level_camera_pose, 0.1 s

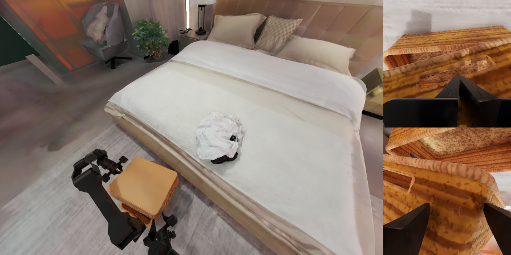R -214 864 -67, -48 49 73, -80 9 -59, 58. L -532 874 195, 31 93 -20, 52 1 85, 0. Camera 1154, -1 82 57, 100 1 0
R446716233452549573420509441058 L367718299531593480552501585000

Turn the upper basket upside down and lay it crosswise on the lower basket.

R445715233451548573420508441056 L369720298533592479552501585000
